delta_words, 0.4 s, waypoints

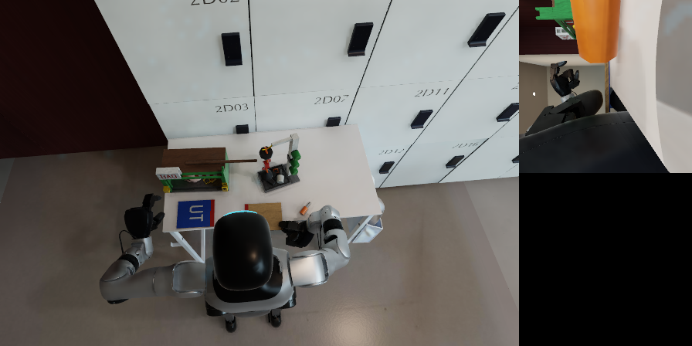R 47 1081 340, -97 1 23, 1 100 -1, 7, tips -13 79 123, -13 95 122, -50 44 58. L -350 954 372, 33 61 72, -1 -76 65, 46, tips 12 56 125, 13 110 132, 46 41 54. Camera 1085, -2 89 46, 100 2 0

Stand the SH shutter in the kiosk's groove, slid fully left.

R left 2 close 7t500501499i500499500 L right 0 tipaway 0 open 5t500500500i500500500
